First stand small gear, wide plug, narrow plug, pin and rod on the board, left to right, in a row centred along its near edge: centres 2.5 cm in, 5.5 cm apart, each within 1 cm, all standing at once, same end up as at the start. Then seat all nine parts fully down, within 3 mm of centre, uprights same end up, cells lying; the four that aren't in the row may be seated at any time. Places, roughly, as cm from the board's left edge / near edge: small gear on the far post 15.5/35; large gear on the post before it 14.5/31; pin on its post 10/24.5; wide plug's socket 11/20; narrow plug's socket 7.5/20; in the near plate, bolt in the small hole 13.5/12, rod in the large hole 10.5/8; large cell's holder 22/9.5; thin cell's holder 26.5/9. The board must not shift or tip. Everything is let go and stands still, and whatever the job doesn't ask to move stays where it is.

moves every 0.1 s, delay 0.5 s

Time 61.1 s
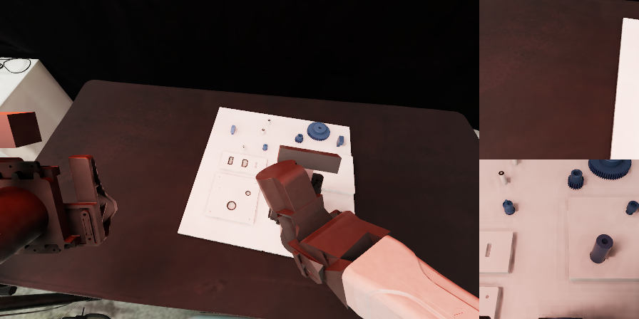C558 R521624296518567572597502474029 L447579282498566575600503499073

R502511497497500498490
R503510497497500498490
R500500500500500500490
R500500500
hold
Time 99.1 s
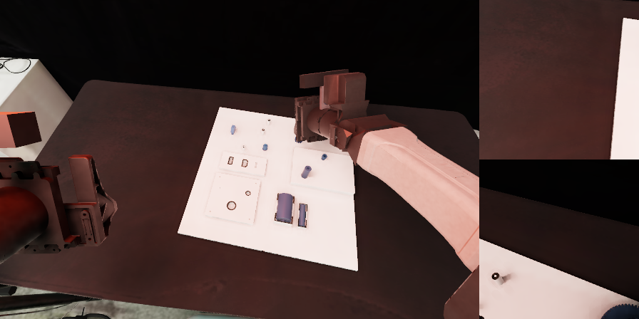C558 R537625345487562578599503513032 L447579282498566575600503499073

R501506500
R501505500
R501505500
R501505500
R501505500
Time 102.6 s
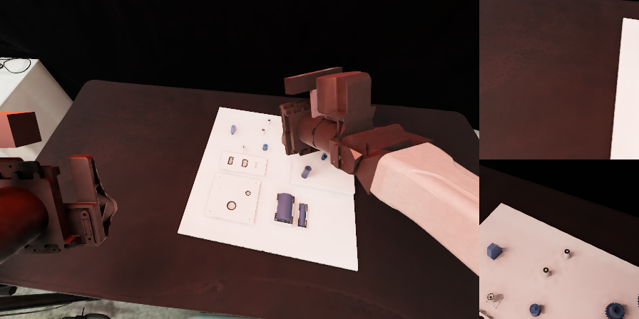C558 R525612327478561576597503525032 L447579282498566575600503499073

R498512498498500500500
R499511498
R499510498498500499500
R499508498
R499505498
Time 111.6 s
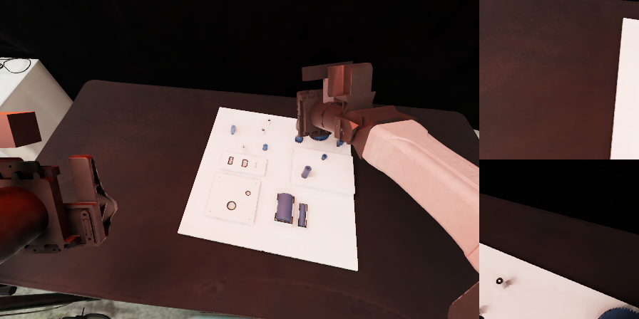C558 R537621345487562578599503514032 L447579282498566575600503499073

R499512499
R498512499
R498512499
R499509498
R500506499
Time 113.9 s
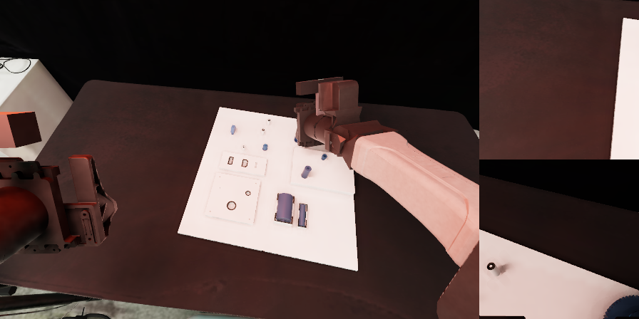C558 R537629344488563577599503513012 L447579282498566575600503499073

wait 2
R500488501502500500490
R500476502504500501490
R499468503506500501490
R499460503507500501490
R498440504509500502490
R496420506511500502490
R496421508512500502490
R496425512514500503490
R489437497512500503490
R483450481508499502490
R480458476506499502490
R475464473506499502490
R475468472506500503490
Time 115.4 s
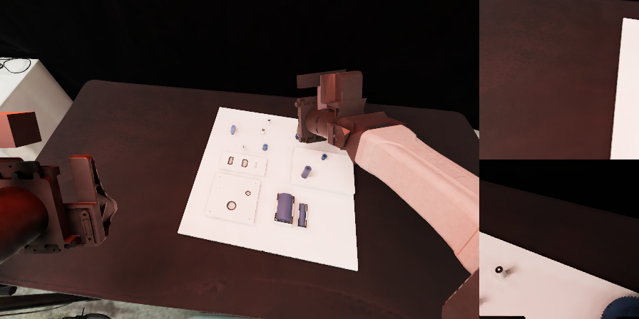C558 R536621344488562577599503513012 L447579282498566575600503499073

R475472468505500503490
R482471478505501503490
R482471478506501503490
R481473476506501503490
R477476470505501502490
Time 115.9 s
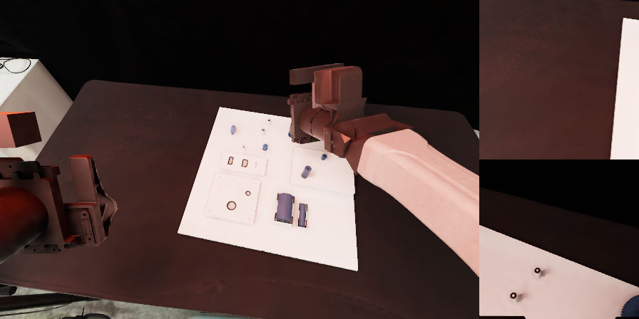C558 R527615335486560579599503515012 L447579282498566575600503499073

R481475478505500503490
R480475478505501503490
R481475476505501503490
R477476471505501503490
R481475479505501504490
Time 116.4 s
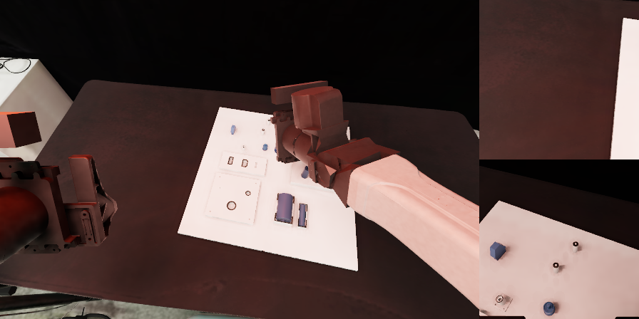C558 R517616323484561578599504517012 L447579282498566575600503499073

R481476479505501504490
R481477477505502504490
R477478471504501503490
R480476478504501504490
R481477478504501504490
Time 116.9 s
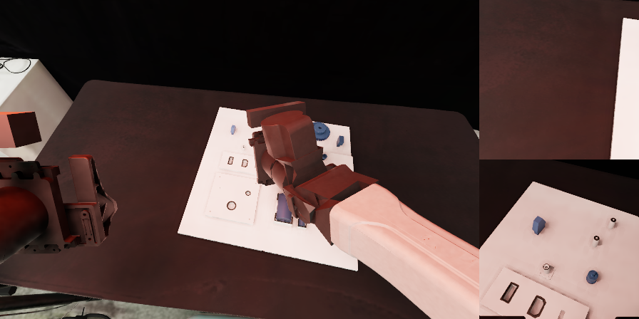C558 R506617312482561577598504519012 L447579282498566575600503499073

R483479476504502504490
R480482470503502503490
R483481476503501503490
R482480477503501503490
R482480476503502504490
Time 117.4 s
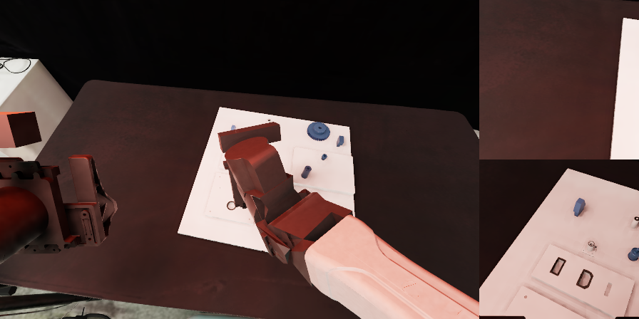C558 R497617302481561577598505520012 L447579282498566575600503499073

R480481473503502504490
R484490478502502503490
R493497487502503502490
R501502494501504501490
R502505497501503500490
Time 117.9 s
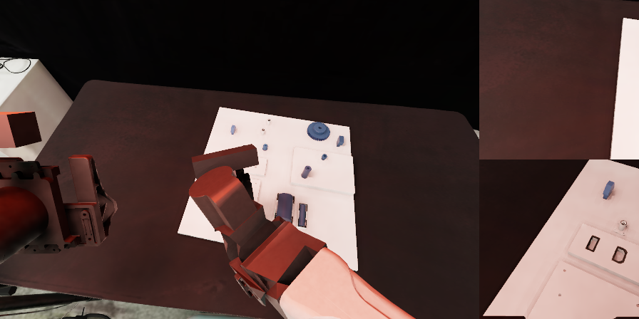C558 R488618291481561576598504521012 L447579282498566575600503499073

R499506497500502500490
R499504498
R500507498
R502506499
R502508499500501499490
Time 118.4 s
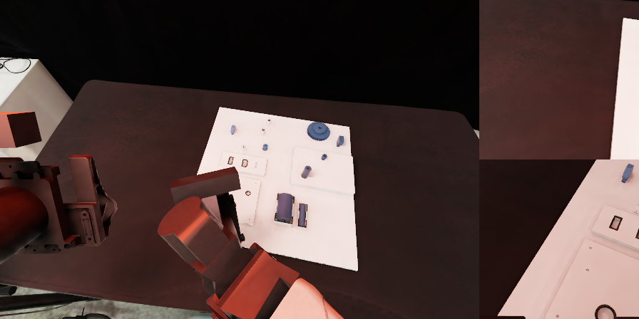C558 R483620284482562577598504520012 L447579282498566575600503499073

R502509498
R502509498
R502507498500501500490
R501503499
hold
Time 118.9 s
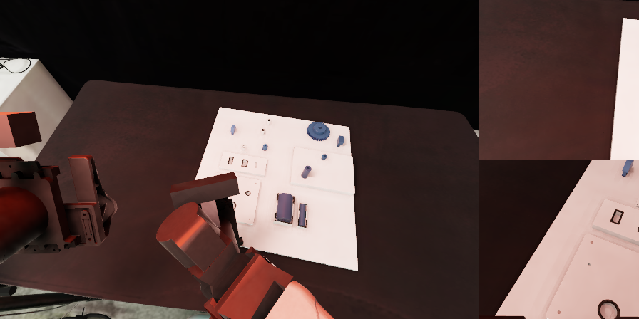C558 R483623283483562577598504519012 L447579282498566575600503499073

hold
hold
hold
R501501501
R501504501500500500490
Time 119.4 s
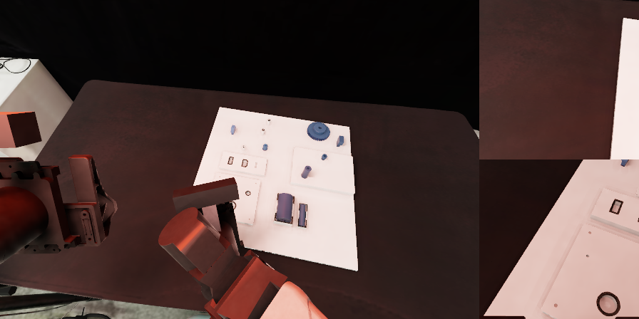C558 R483626283484563576598503518012 L447579282498566575600503499073

R502507501499500499490
R502509500498500498490
R502507500
R502506501
R502505501499500499490
R502507500
R502508500498500498490
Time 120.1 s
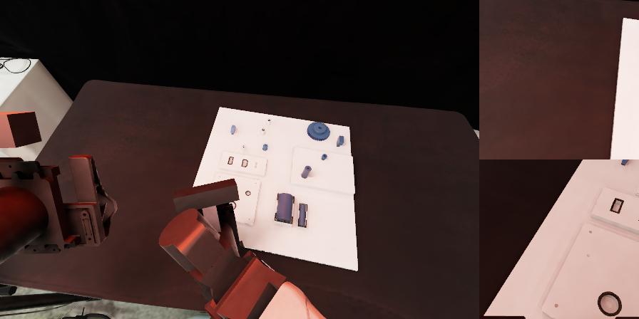C558 R483628283484563576598503518012 L447579282498566575600503499073

R503510500498500498490
R500500500500500500490
hold
hold
hold
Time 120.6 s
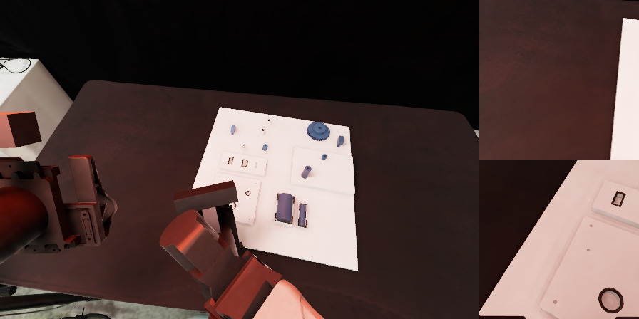C558 R483629283485563576598502518012 L447579282498566575600503499073

R500497501
R499493501501500501490
R499493501501500501519
R499492501501500501519
R497484503503500503518
R495477504504500506500
R494468505506500507500
R494461505507500508500
R498444507506499507500
R502430510505499506500
R516426519506501506500
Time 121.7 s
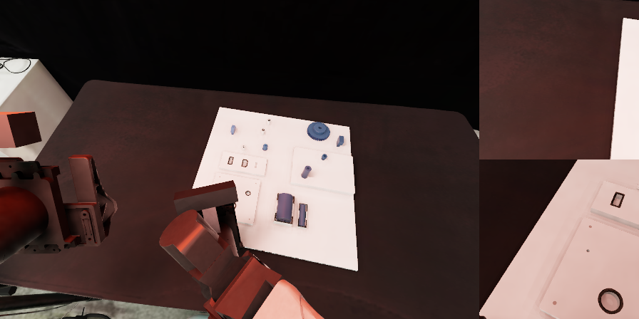C558 R483629283485563576598502517030 L447579282498566575600503499073

R524425528508503508500
R537443532507504506500
R540462531505504504500
R538476527503503502500
R527482518
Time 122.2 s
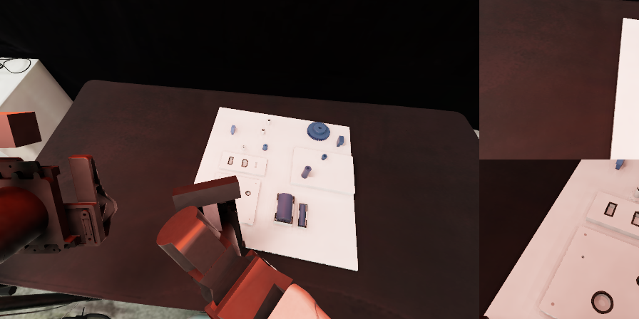C558 R484619283484562577598504517030 L447579282498566575600503499073

R529484515502500501500
R534486514502501501500
R542487516502502501500
R535485514503502501500
R533480516504501501500
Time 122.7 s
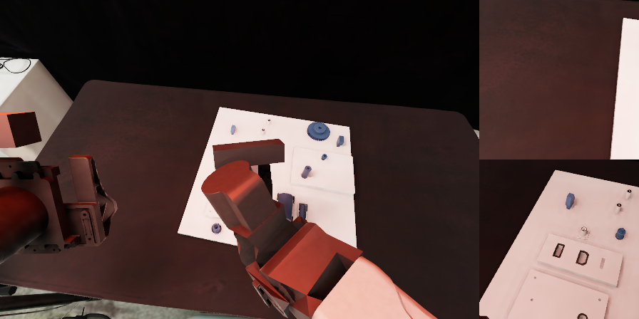C558 R499611295491560580600506507030 L447579282498566575600503499073

R532476519505501501500
R537474522505502502500
R531474519505501502500
R530477520505501501500
R530480522504501501500
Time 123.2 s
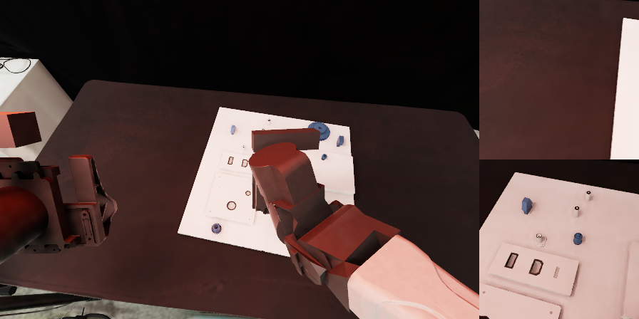C558 R511613300497560580600505501030 L447579282498566575600503499073

R535484526503502501500
R530484524503501501500
R530484525503501500500
R531485525503501500500
R537485527503502500500
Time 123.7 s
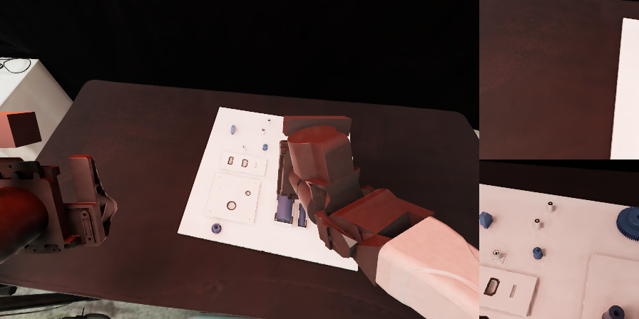C558 R524612307501560580600504495030 L447579282498566575600503499073

R531485522
R530484522503501500500
R531483524503501500500
R537483527503502500500
R532485522503501500500
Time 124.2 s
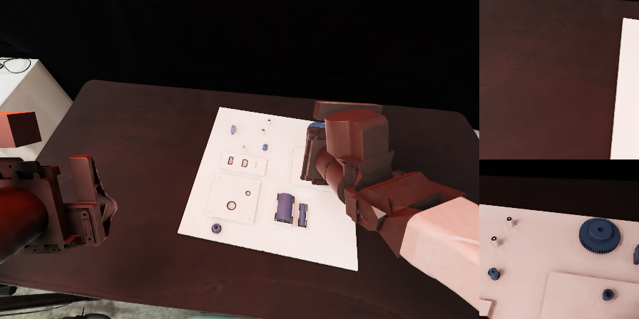C558 R538612314508560579599504487030 L447579282498566575600503499073

R533486522503501500500
R533485523503501500500
R536484525503502500500
R532492521502503500500
R525501518502504500500
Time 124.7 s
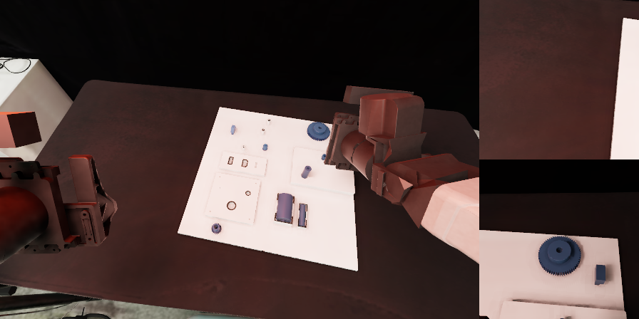C558 R551611322513560579598504480030 L447579282498566575600503499073

R511508510500501500500
R503509506
R501504503500499500500
R500504500
R501508498498500500500
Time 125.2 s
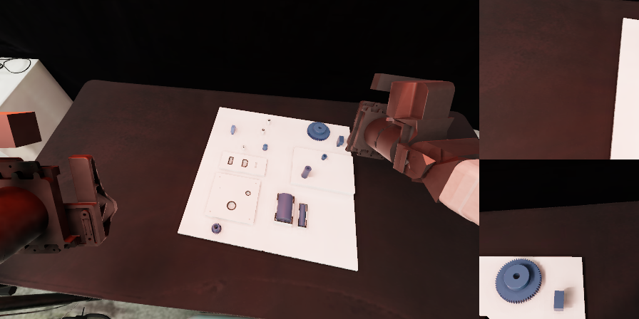C558 R562613328518560578597504474030 L447579282498566575600503499073

R501511497
R501511497497500500500
R500511496
R499510496
R499509496498499500500
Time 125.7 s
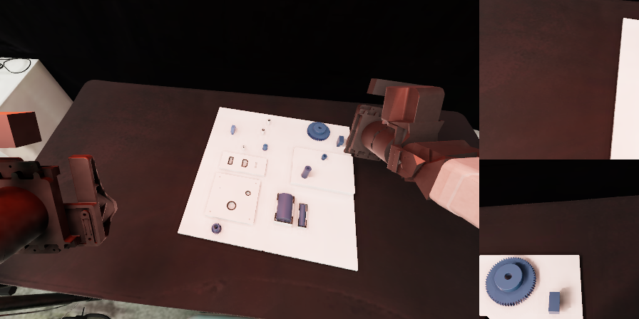C558 R562616329518561577597504474030 L447579282498566575600503499073

R499505498
R499502500
hold
hold
hold
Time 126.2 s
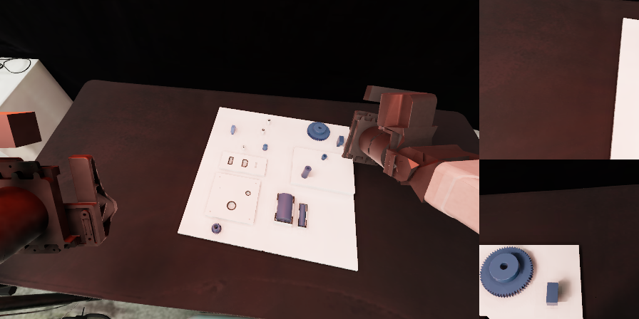C558 R562620327518563576597503474030 L447579282498566575600503499073

R504492514502500500500
R509483529504501500500
R512479542505501500500
R514475549506502499500
R513478536505501499500
R508489526504501500500
R502498520503501500500
R501506514501501500500
